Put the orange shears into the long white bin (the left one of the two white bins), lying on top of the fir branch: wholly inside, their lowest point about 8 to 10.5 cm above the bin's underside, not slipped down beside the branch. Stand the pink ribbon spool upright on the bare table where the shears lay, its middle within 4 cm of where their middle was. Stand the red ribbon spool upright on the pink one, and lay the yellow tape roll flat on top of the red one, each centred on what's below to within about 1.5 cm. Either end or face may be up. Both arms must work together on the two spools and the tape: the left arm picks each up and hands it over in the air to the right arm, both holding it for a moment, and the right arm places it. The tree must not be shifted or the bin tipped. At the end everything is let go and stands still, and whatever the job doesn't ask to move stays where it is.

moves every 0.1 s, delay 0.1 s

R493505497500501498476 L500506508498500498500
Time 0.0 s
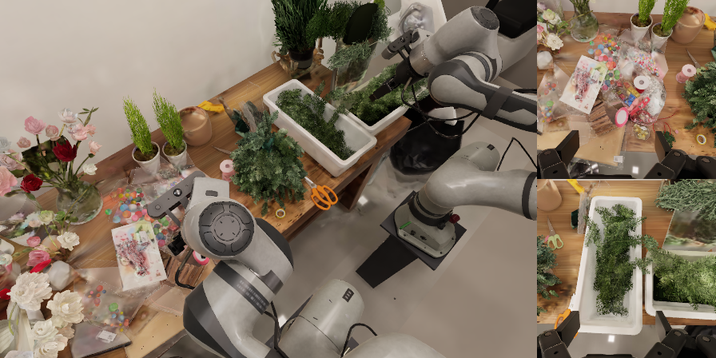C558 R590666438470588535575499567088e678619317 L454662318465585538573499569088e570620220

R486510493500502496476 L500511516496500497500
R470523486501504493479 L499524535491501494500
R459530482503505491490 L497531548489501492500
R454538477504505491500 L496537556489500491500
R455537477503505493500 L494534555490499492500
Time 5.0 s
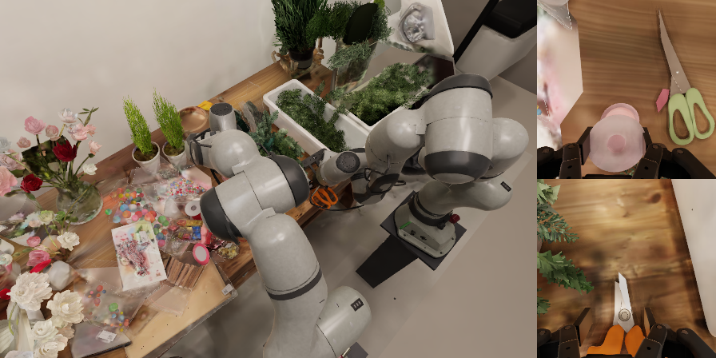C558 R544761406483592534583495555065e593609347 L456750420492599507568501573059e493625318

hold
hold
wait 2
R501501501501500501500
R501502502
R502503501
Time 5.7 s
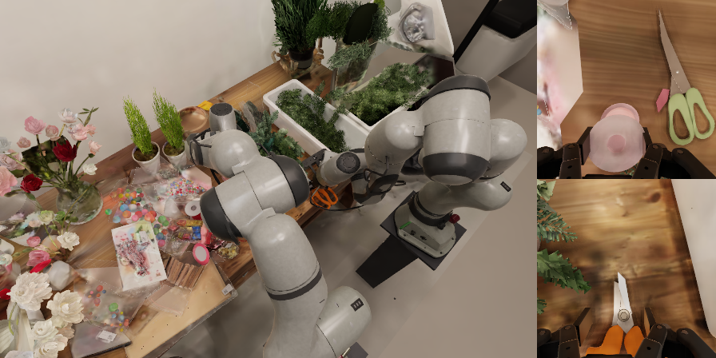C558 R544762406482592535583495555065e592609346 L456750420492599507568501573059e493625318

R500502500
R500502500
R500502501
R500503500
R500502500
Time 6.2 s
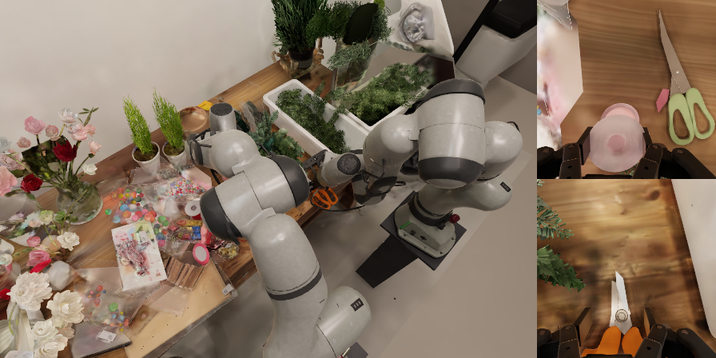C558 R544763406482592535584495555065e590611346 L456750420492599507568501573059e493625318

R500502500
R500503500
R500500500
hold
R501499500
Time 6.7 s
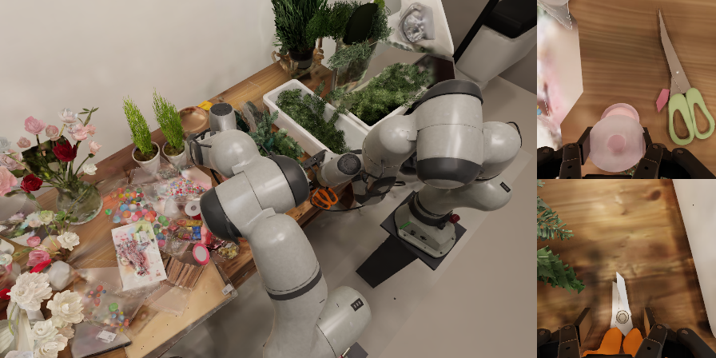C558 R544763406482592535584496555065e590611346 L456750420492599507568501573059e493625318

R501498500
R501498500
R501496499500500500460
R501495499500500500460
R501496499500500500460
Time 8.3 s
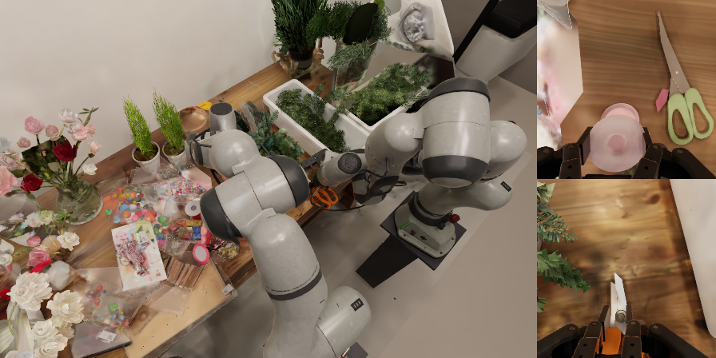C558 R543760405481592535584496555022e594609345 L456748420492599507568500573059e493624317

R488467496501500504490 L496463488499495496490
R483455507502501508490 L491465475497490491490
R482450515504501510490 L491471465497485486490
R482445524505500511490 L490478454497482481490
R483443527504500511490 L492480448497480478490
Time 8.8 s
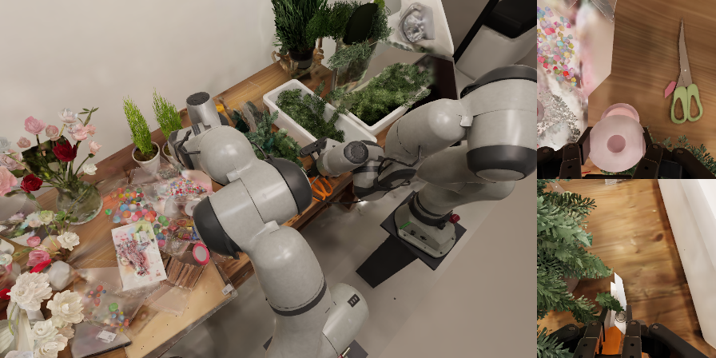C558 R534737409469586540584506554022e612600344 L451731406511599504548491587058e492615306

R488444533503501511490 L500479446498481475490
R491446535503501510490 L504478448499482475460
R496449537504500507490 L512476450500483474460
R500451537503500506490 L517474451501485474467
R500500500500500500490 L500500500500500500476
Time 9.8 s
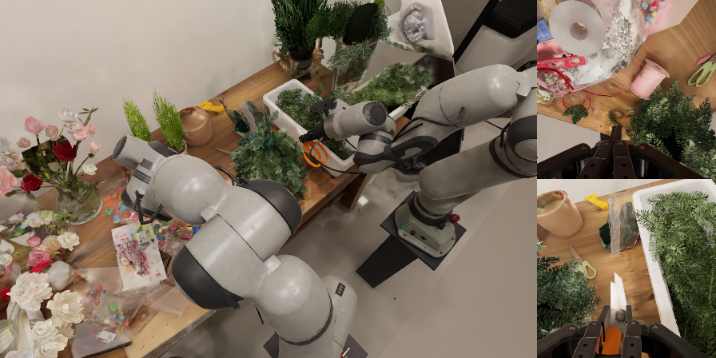C558 R531711428457579544583516553022e629595348 L453719377553584513508479597000e488607289

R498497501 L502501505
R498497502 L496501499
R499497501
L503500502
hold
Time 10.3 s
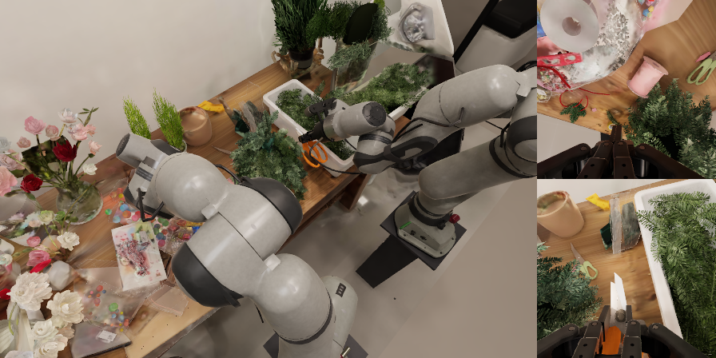C558 R531711428457578545583516553022e629595347 L454720378553584513509480597000e488608290

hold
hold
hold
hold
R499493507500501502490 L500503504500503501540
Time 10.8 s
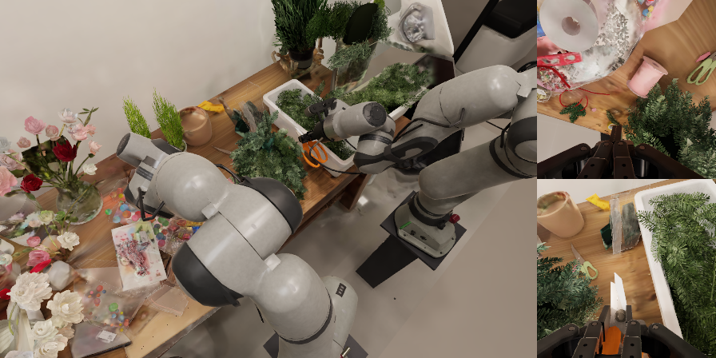C558 R531711427456578545583516553022e630595348 L454720378553584513509480598000e488609292

R499487513501501503490 L499506508499505502540
R501477527501502505490 L499513519498510504540
R504472535501503506490 L498517526498513505540
R509475542502502504490 L498519530498515506540
R512483541502500501490 L495519528497515507540
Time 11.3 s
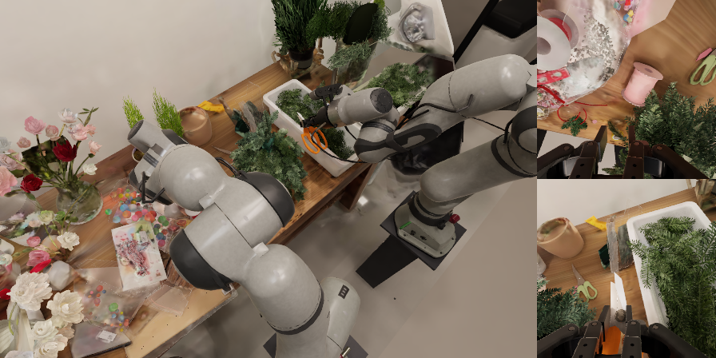C558 R533699442452573549584521550022e634594352 L454727388548588501529483594037e485615299

R517492540502499498490 L494518526496516508540
R521498540502498495490 L494519526496516509540
R523511533500497492490 L493518523496515509533
R521519528499497490490 L492516520495513509525
R519531521497496487490 L494509514496509506516
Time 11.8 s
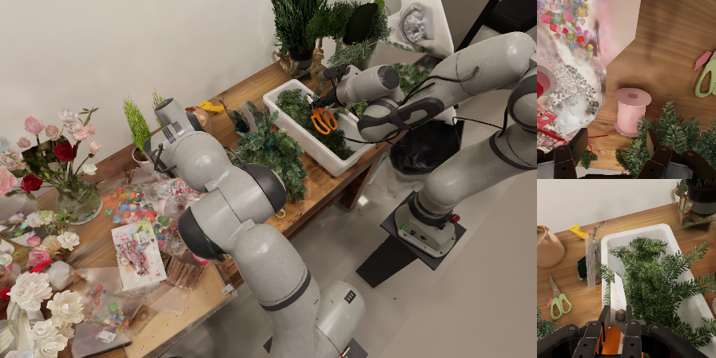C558 R544701460458577549584512553022e636593363 L451737400531594483556497583080e483628313

R516537517496495486490 L498505511497506503508
R510543510494495486490 L498501504
R506543506494496486490 L498499501
R501543501494497488490
R499542500495498491490
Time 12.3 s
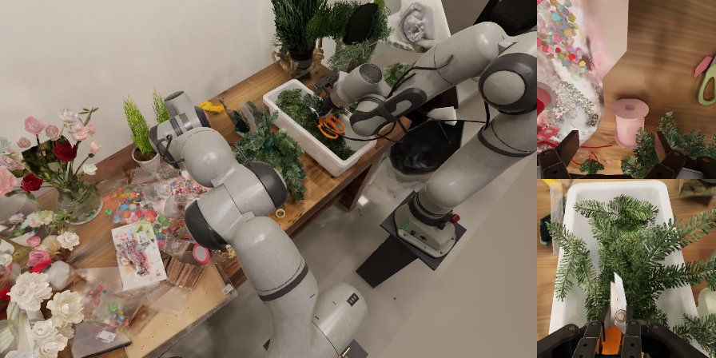C558 R550722464476589538581497559022e628595377 L451738403527594479560500580088e483633318

R498538499496499495490
R497534499498500497490
R498521501
R500514501
R499504502
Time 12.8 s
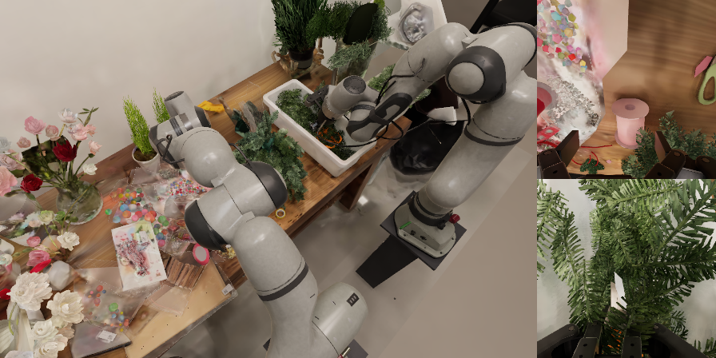C558 R550737463480592534580495560022e620598387 L451738403527594479560500580088e483633318

R499501501
hold
hold
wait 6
R500502500 L503507500
R500503500 L507513501
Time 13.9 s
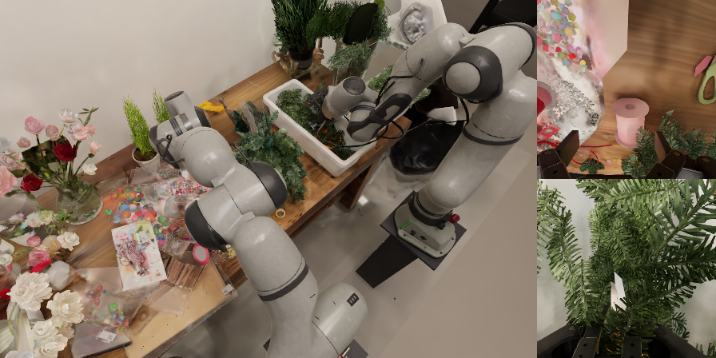C558 R550737463480592534580495560022e619599388 L451739403527594479560500580088e483633318

R499504500 L513526502
R499503500 L517533502
R500502500500500501528 L514534499
R500502500500500501528 L510528498
R500501500500500500528 L505522497
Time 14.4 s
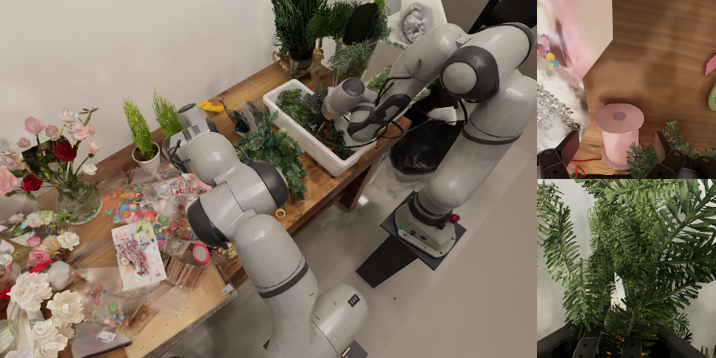C558 R549739463480592534580495560027e618599388 L458752403527594479561500580088e484635319

R501501500500500500519 L506522497
R500501500500500500510 L505517498
L503511499
L500503500500500500460
L499500501500500500460
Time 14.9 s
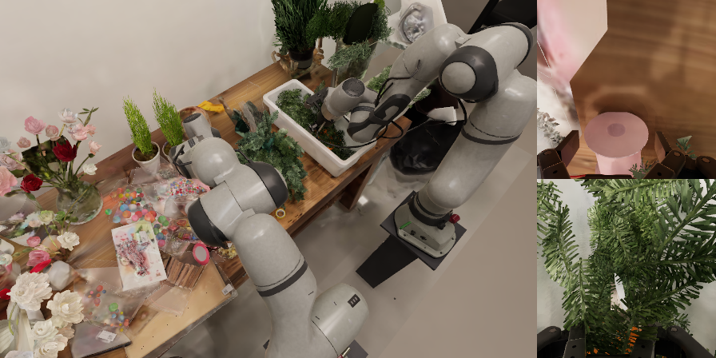C558 R549739463480592534580495560051e618600389 L460760401527594479560500580086e483636320

L500500501500500500460
L500500501500500500460
L501500501500500500460
L500500501500500500460
L500500501500500500460
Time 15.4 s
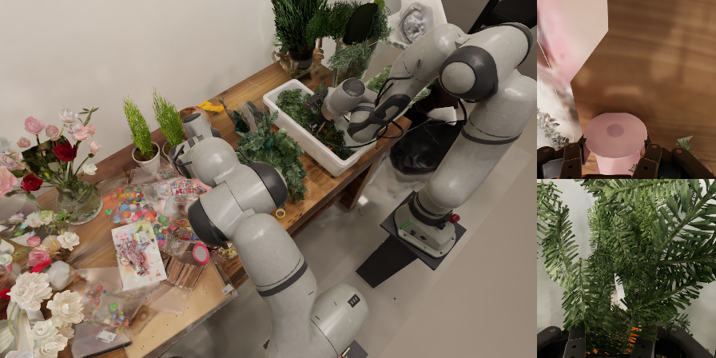C558 R549739463480592534580495560051e618599388 L460760401527594479560500580057e483636320

R501492500 L497497500500500500460
R501485500 L493493500
R506472500499507502500 L484483497
R510466498497512504500 L477476494500498501490
R513468493495519506500 L475469486500494502490
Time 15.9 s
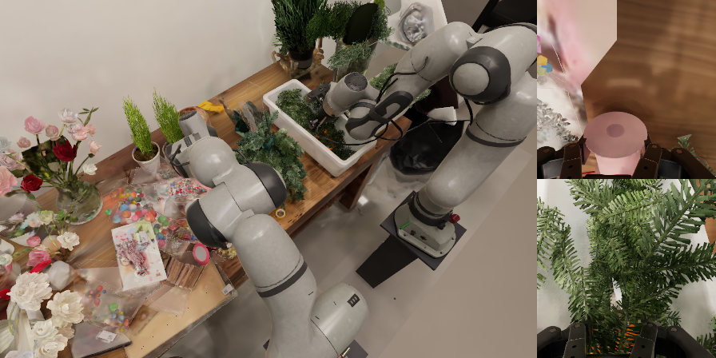C558 R550731464480591535584498554051e623597384 L456756401527594480560500580057e483635319

R513474488492525507500 L478467480501492502490
R511480482489528508500 L484465472501488502490
R508481477486529509500 L488463467502485502490
R502483466483528509500 L497463464502484501490
R498484460481526509500 L504464463502483501490
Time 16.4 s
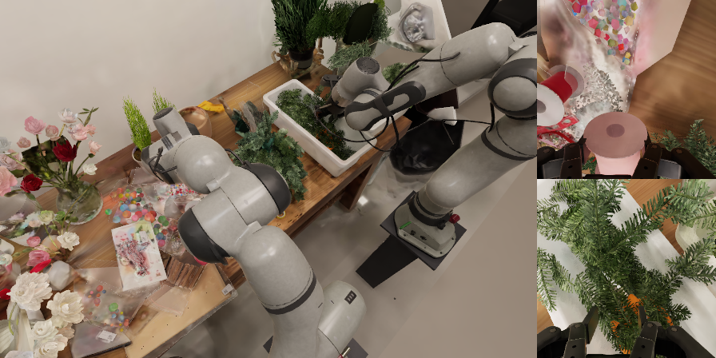C558 R555719457481594527598518506051e633593369 L446737388527595486542501591057e486620307

R491485451478523509500 L513465464502482501490
R487486447476521509500 L519465464503482500490
R482486441473520509534 L529465463504481499490
R480486439473519509534 L533466463504480499490
R479486438473518509531 L539467463504481499490
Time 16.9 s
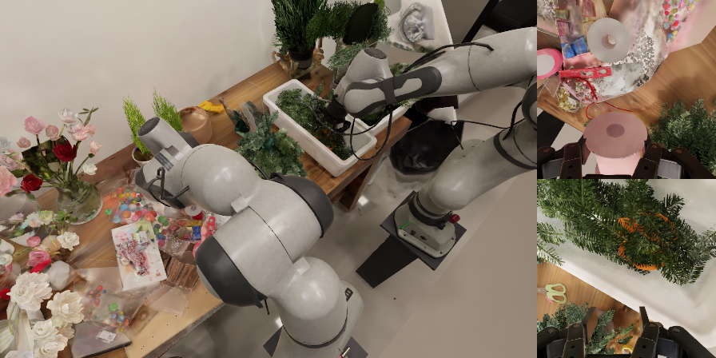C558 R547711427470595491584522450063e644593360 L456716368531595502504496600057e505600284

R479486438473519509521 L540467463504481498490
R479486439473519509512 L537468465505480498490
R479485441473519508500 L533470466506479498490
R477486444473519506500 L527473471508479497490
R476485447472519505500 L522476473510479497490
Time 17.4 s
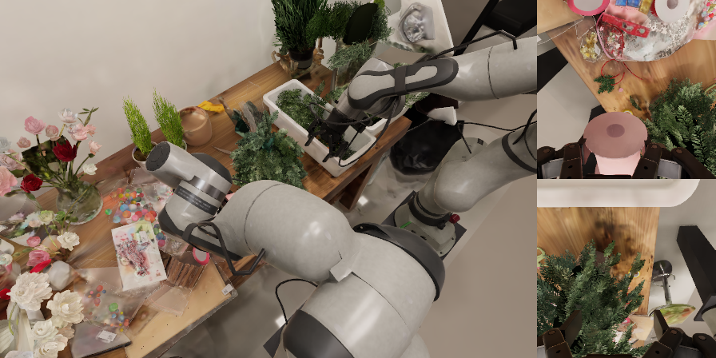C558 R537704399451579464560501420085e650594357 L473701352531593520471489595057e530593261

R474485452471518503500 L515480478510481498490
R473484455470517502500 L513483481510483499490
R471484460469516500500 L508490489507488499490
R469486463469515499500 L505495492504492499490
R467485467468514498500 L501498498501497500490
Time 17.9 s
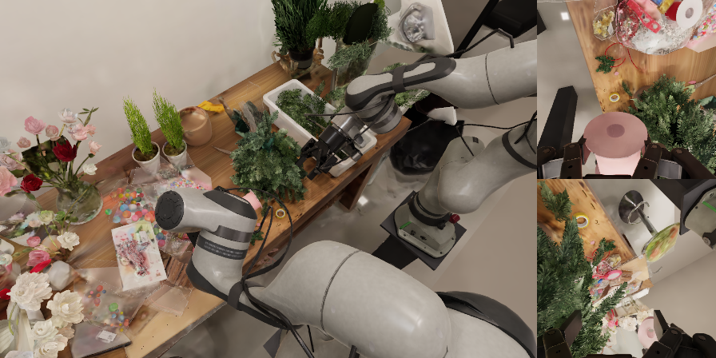C558 R522696374433550445529449419085e649593359 L480691343525587543443477579057e552599243

R466484470467513497500
R466484472466513496500
R465484473467513496500
R468486474472511497500
R470489476477509497500
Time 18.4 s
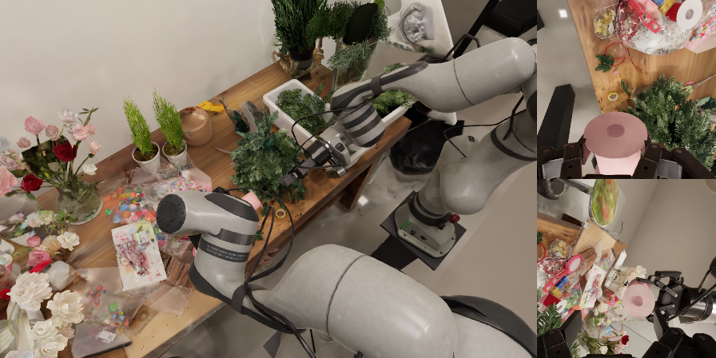C558 R506689360423523441509411455085e638593364 L480691343524587544443476579057e554600242

R479493485485506498500
R486495490491504500500
R494496497496502501500
R498497498
hold
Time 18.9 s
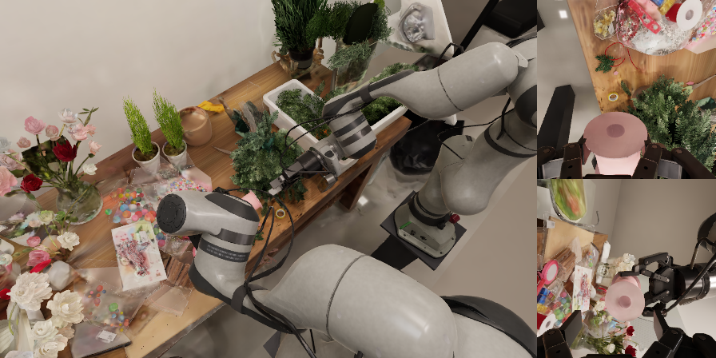C558 R498686354419512443503404474085e632593365 L480691343524587544443476579057e554600242

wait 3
R496499497
R493499495
R484500490
R478501486
R477501484
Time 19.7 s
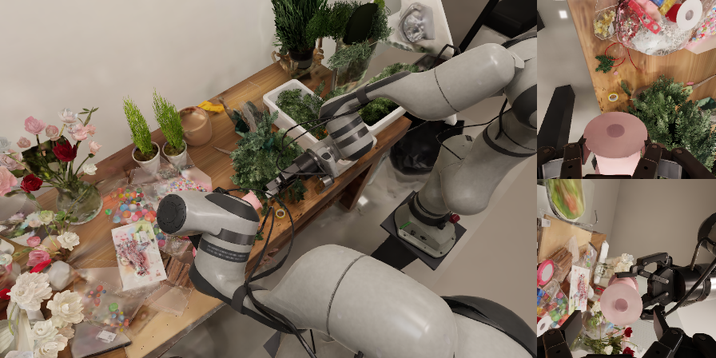C558 R494686351419512443504404474085e630593365 L480691343524587544443476579057e554600242

R480502487
R487502493
R491502496
R496501498500501500460
R497500498500501500460
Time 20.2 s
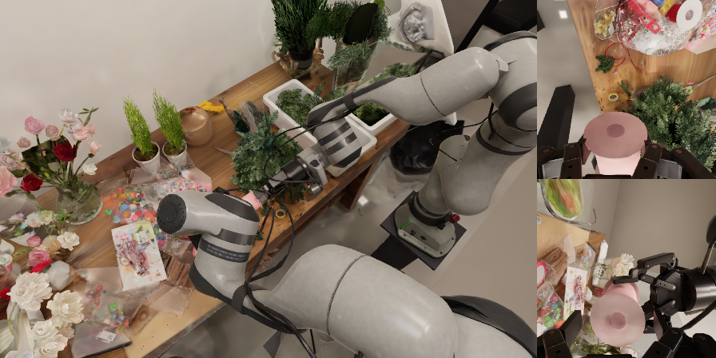C558 R487686347418512443504404474083e623594365 L480691343524587544443476579057e554600242

R499501498500500500460
R499501499500500500460
R499501501500500500460
R499500501500500500460
R499500500500500500460
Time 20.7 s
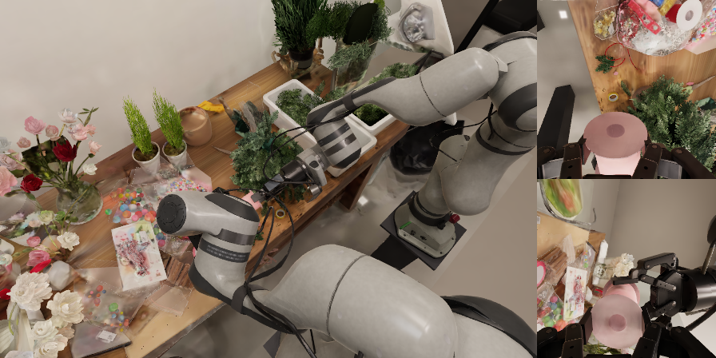C558 R486686346418512444504404474056e623594365 L480691343524587544443476579057e554600242

R499500500500500500460
hold
hold
R499500501 L501500500501500499526
R499501501 L501499500501500499526
R505503504502500499490 L499495498500500499526
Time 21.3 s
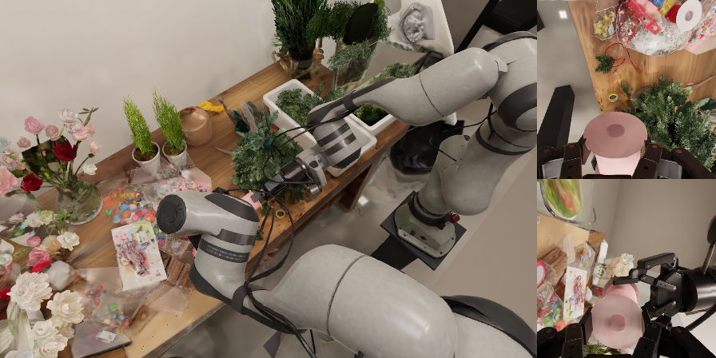C558 R486686346418512444504404474056e623594365 L480691343524587544443476579060e554600242

R512504507503499498490 L496491496500501500520
R526512513507496496490 L489490495498504502512
R535520517511493493490 L483493496496507503500
R542534521517490489490 L474507505493511504500
R543540520521488487490 L467520513492514504500
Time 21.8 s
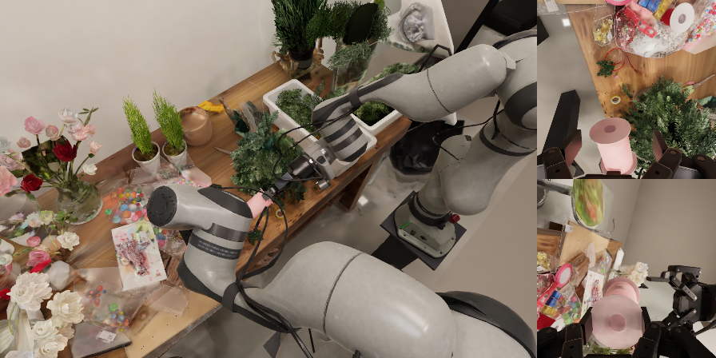C558 R499697353426530440498410457056e628593365 L474688341524590537453478585084e547598247

R545543522523486485490 L461534521491516506500
R547542523523486485490 L458539525491517507500
R548539527523486485490 L458540526492518508500
R548537527523486486490 L456539525493518508500
R546533527524484487490 L456538525495518509500
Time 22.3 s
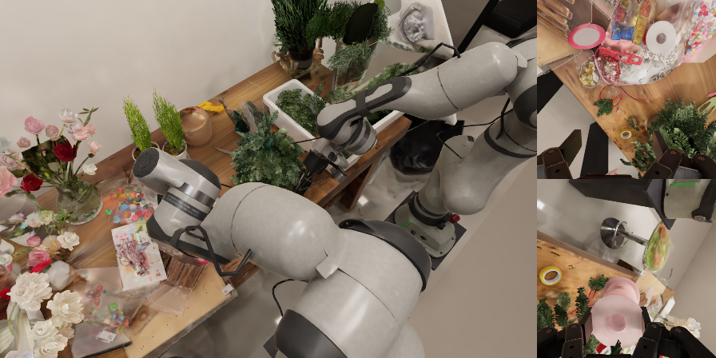C558 R520717365451568445493434425056e632593364 L456706352522596517482487597084e523593267

R544530527524482488490 L456537525495519510500
R541526526524481489490 L457537526496520510500
R539524526523480489490 L457537526496520510500
R535523523523477491490 L463531523497518509500
R533522521523475491490 L469526519496516508500
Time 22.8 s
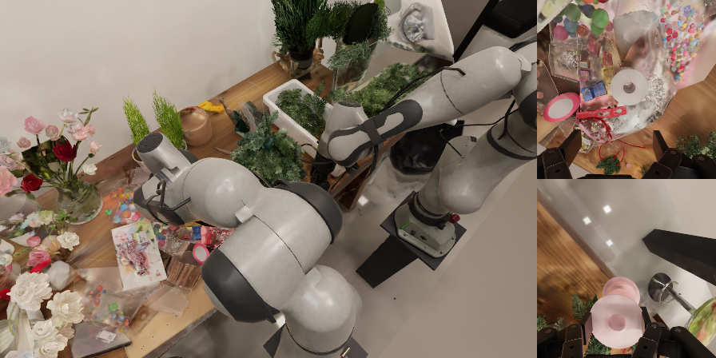C558 R543733380486595473520476405056e634593362 L434727367507600503523495597084e500601286

R527520517521476493490 L480515513497511506500
R523518515520477494490 L486510508498507504500
R514512510514484497490 L493505502500503502500
R509508507509491498490 L496503500
R503502503503496499490 L498502499
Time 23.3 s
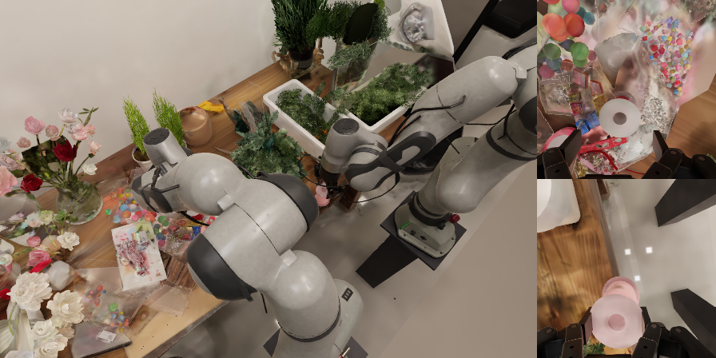C558 R552741386500600499551499414056e632593361 L428731371500600500535500594084e494605292

R502501502 L499502499
L498502499
L498501500
hold
hold
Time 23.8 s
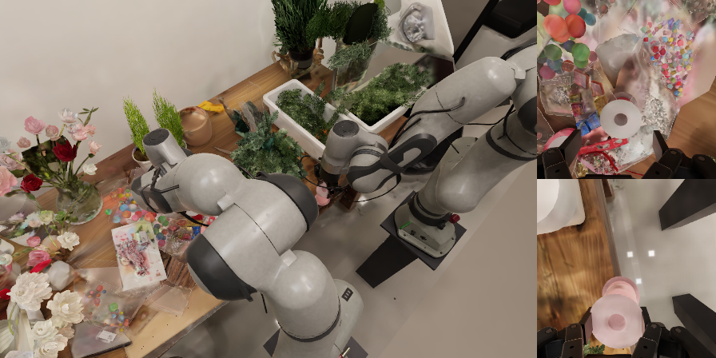C558 R553741386501600500551500414056e631593361 L428732371500600500535499594084e493606292

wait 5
R499501505 L500507500
R497502510 L500514500
R493506522 L500525500499501500500
R490509530 L500531500
R491512529500499501490 L500529500
R493513522 L499524500
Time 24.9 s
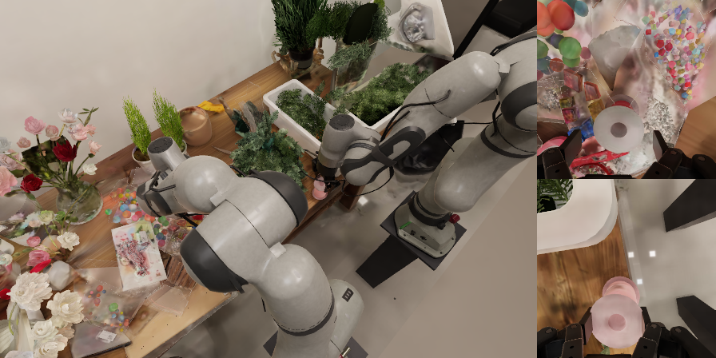C558 R550744397500600500552500414056e626594366 L428744371501600499536500593084e490609295

R496513510 L499513499
R498513505 L500508500
R498510502 L500502500500500500460
R499507501 L500500500500500500460
R499504501500500500526 L499499500500500500460
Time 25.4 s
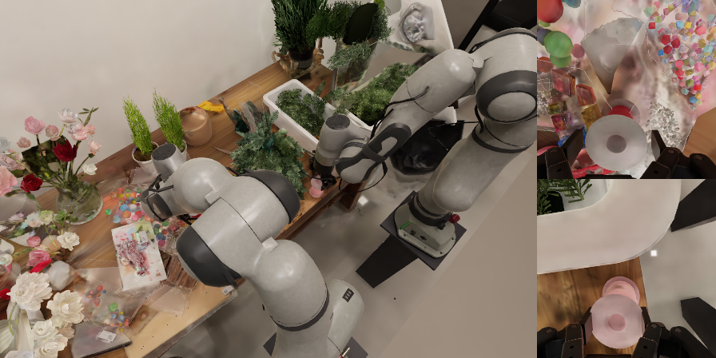C558 R549749400499600500552500415056e620595371 L428748371501600499536500593076e488612298

R499504501500500500526 L500499500500500500460
R499504501500500500526 L500499499500500500460
R499503501500500500519 L500500499500500500460
R500501501500500500509 L500500499500500500460
L501500499500500500460
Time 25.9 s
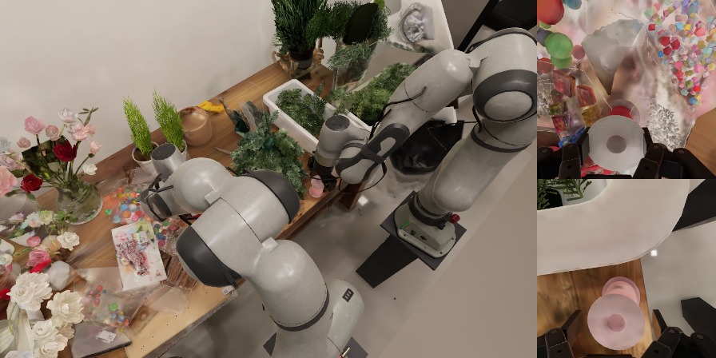C558 R549750400499600500552500415083e619596372 L428748371501600500536500593060e488611297

hold
hold
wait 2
R499494499500501499500 L500490500
R498487499 L501481500500499501490
R497474496497506500500 L505464497500497498490
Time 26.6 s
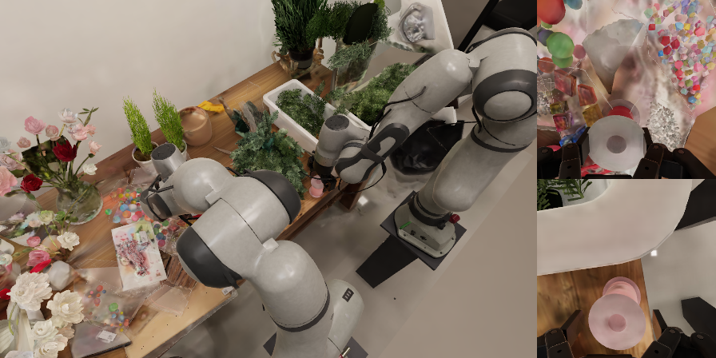C558 R548748400500600500552500414083e621595370 L428745371500600500535500594060e490610295

R497467493494511502500 L510455495500495494490
R493468486489515504500 L519453490501492487490
R489473482485519506500 L526458486502490482490
R483477476481522508500 L534466482504487476490
R480477473479522509500 L538469480504486473490
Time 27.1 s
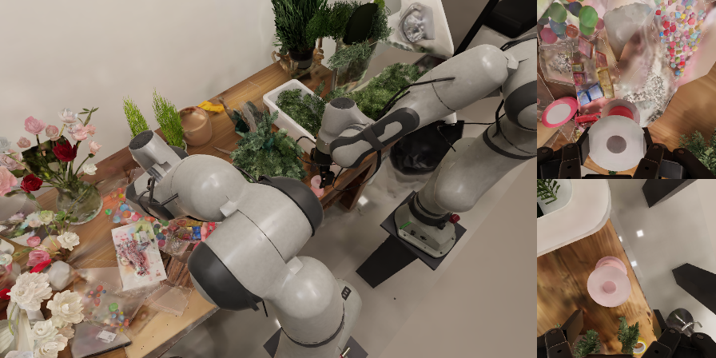C558 R543734394489597481522484404083e631593364 L439723364525597504517492598060e496603287

R476474469478520510500 L539472480506487472490
R475472469478519511500 L537473482507488473490
R472469466477517512500 L535476484508489473490
R470467463476515513500 L533478484509490473490
R467465462476513513500 L531480487511491473490
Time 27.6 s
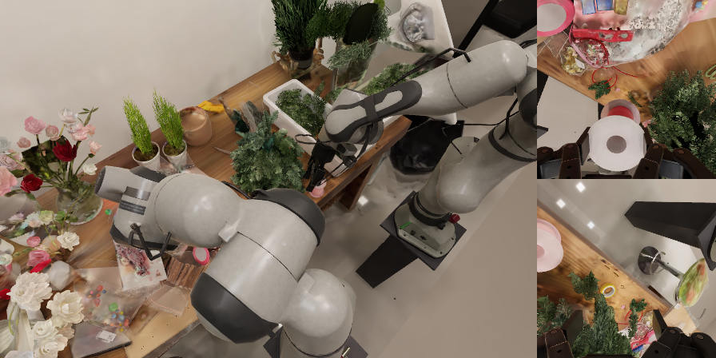C558 R531721379463581455498450413083e636593363 L457711354563575521490481598060e497600279

R466464463476513514500 L529481487512492473490
R466462467476513514500 L526478490512492474490
R467462472476513514500 L523475491513492474490
R468461479477513513500 L523473491513491474490
R467462482477513513500 L522474490513491474490
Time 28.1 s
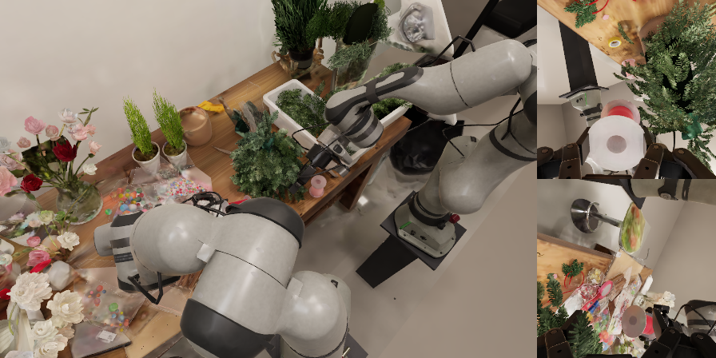C558 R513701362434544439496417445083e637593363 L472700347585530544463473589060e492601275

R469468484480512511500 L520476492512492476490
R470474486483510510500 L518477493511493478490
R479483490490507506500 L512484496508495485490
R486488494494504504500 L507490497505496491490
R495494498498502502500 L501495500502498497490
